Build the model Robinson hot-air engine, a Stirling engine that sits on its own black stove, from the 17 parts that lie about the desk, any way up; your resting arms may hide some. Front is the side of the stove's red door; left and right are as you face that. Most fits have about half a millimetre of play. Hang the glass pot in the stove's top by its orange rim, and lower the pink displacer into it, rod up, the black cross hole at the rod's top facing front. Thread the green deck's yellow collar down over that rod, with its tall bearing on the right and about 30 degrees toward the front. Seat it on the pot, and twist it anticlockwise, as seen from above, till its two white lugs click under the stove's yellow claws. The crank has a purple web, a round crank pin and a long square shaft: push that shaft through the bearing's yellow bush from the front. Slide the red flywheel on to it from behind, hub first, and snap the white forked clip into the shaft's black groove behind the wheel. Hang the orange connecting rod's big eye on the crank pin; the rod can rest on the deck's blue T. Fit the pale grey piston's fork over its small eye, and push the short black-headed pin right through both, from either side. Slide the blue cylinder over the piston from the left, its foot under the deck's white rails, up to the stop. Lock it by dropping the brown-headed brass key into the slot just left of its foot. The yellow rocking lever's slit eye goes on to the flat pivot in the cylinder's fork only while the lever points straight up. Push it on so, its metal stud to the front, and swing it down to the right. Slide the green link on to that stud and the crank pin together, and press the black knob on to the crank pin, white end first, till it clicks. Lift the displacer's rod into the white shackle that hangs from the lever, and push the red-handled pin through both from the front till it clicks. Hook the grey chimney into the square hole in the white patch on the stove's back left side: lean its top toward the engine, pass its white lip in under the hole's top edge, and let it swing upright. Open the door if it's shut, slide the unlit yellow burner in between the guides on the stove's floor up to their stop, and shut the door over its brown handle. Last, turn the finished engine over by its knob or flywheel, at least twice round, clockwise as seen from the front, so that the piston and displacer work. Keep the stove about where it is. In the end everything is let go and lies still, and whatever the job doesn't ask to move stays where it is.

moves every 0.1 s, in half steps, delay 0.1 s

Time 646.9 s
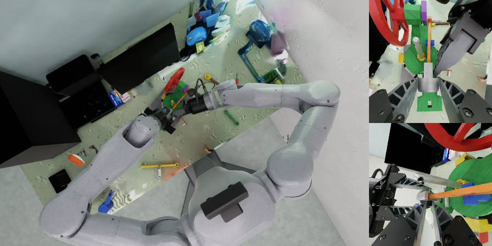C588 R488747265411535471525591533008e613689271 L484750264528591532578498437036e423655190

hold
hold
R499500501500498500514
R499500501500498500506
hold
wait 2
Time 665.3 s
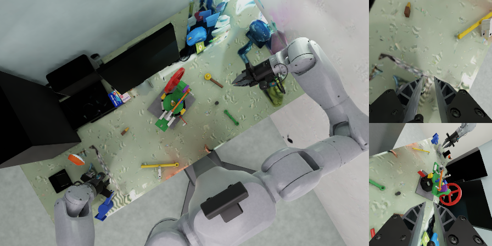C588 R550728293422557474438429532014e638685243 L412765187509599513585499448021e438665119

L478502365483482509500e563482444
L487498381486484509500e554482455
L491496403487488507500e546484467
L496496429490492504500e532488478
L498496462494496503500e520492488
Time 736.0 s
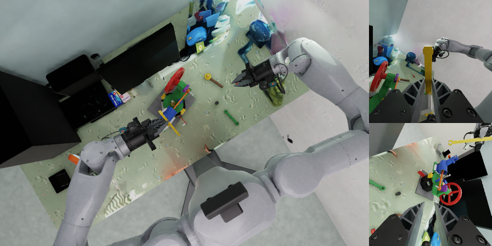C588 R550728293422557475438429533018e639664248 L492698256587521545549450428011e421663153

L572438492520546500490e494504581
L544462495511526497490e499504550
L517486500504510499490e500502520
L503498500
hold
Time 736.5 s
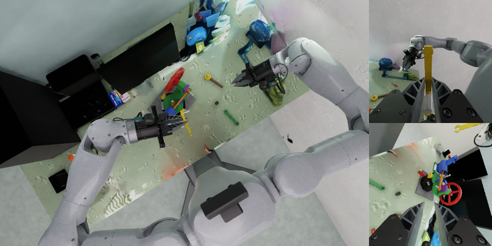C588 R550728293422557475438429533018e639664248 L505687255596517521526460412011e419664169

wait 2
R497498500501498501500e500500500
R486492506507498504500e499502504
R470482510511496508500e496506507
R455472512516492512500e492508514
R441462515520490517500e489506520
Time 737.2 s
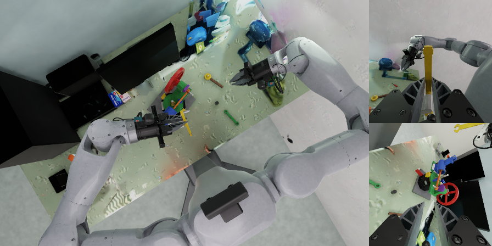C588 R545726295420555477440424526018e638665250 L505687255596517521526460412011e419664169

R434450514526486519500e488504524
R431442508527482521500e485500527
R429434504529480522500e483496529
R431432497531478522500e482490527
R438426490533476521500e483484526
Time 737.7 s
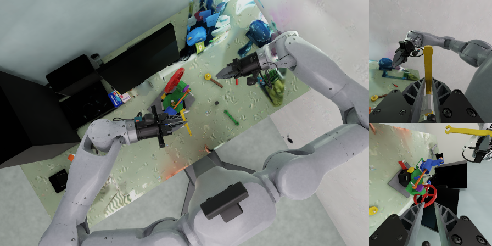C588 R528712297414545477454411497018e635664256 L505687255596517521526460412011e419664169

R447426482533474518500e483474523
R457426481531474516500e485466519
R464420479533474515500e486460514
R476424479531476514500e489460509
R486436478527478509500e494464503
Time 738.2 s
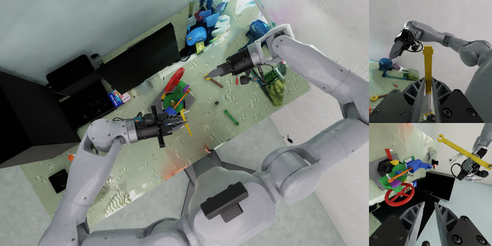C588 R520697293414540470469410468018e632659260 L505687255596517521526460412011e419664169

R493450479523482505500e496468499
R497460480517486505500e497474497
R500472486513490504500e499480496
R500484492507494501500e499488499
R499492496e500496500
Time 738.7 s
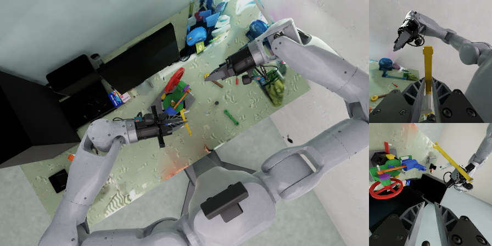C588 R518687288416541465479415451018e631653260 L505687255596517521526460412011e419664169

hold
hold
hold
hold
R499496499504498499500e497494503
R490482499513492498500e487472507
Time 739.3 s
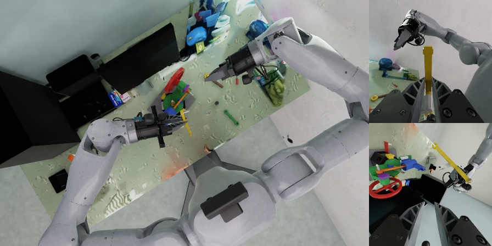C588 R518687288417542465479416450018e629649260 L505687255596517521526460412011e419664169

R477464498523484500500e473442513
R466450495533478498500e456416513
R460444481540468494500e442400511
R456444462545460491500e428388503
R455452448545452488500e415386493
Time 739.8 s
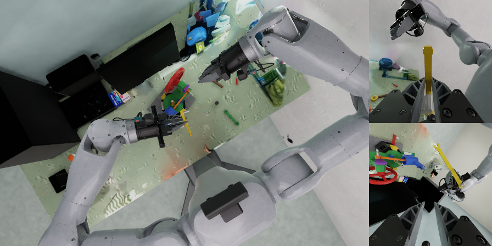C588 R510676283427555459493434425018e618632262 L505687255596517521526460412011e419664169

R464464434542446482500e406390482
R473476430536446477500e403400473
R485488432531450474500e408416466
R493496441525456477500e419434466
R499502455519468480500e437454470
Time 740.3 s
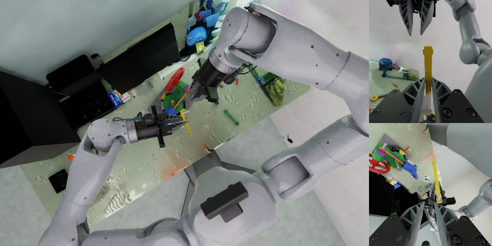C588 R505671266460578451523457413018e599611258 L505687255596517521526460412011e419664169

R501502476511480486500e462472479
R500498492504492496500e481488490
hold
hold
hold
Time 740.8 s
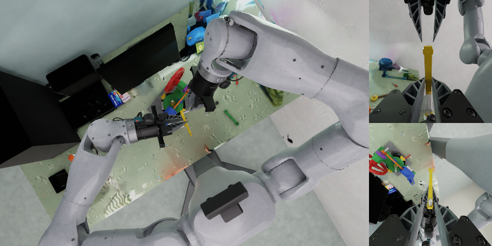C588 R505671263469582452527460413018e592606254 L505687255596517521526460412011e419664169

hold
R496508493501500499509
R493518487501500499509
R493522485499500499506
R494520486
R494520489
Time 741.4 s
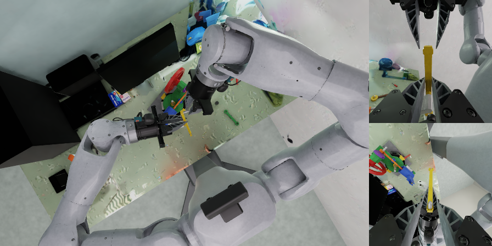C588 R504674261469582453527460412027e591605254 L505687255596517521526460412011e419664169

R494518489e489492492
R496514490e487490490
R497512494
R497512494
R498512493
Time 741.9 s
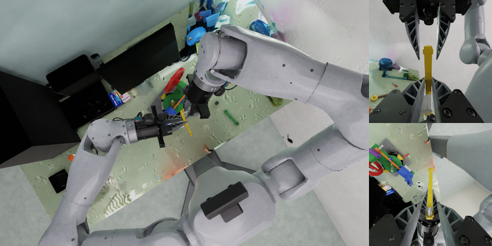C588 R503677259469582452527460413027e589605253 L505687255596517521526460412011e419664169

R497512492
R496510493
R497508494e490494493
R497508494e491492492
R499508496
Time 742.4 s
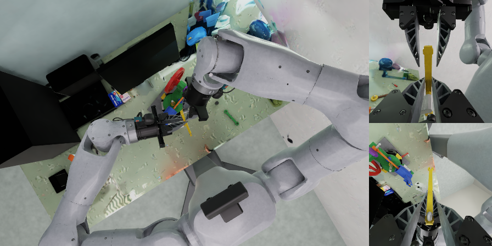C588 R502680258469582452527459413027e588604253 L505687255596517521526460412011e419664169

R499508496
R499508496
R497508494
R497508494
R497508494
